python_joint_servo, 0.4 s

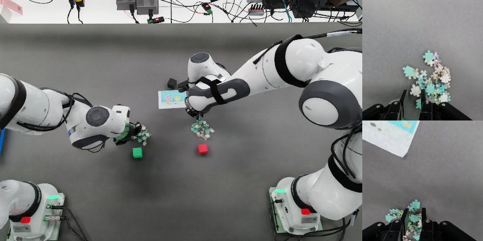R joints 31 29 12 -119 -2 135 17, 369 -145 36, -20 -7 -98, 48 -88 -3, 24. L joints -55 15 4 -154 17 181 -103, 270 162 30, 14 -15 -98, 56 -81 20, 25. Camera -80 -29 1024, 40 -3 -92, -3 -100 2
right.servo_j([0.545, 0.501, 0.210, -2.083, -0.029, 2.361, 0.289])
right.gripper.move(0.024)
left.servo_j([-0.953, 0.258, 0.076, -2.695, 0.294, 3.160, -1.797])
left.gripper.move(0.025)

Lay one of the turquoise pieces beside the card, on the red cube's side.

right.servo_j([0.548, 0.518, 0.208, -2.064, -0.032, 2.356, 0.292])
left.servo_j([-0.949, 0.241, 0.073, -2.705, 0.294, 3.155, -1.794])
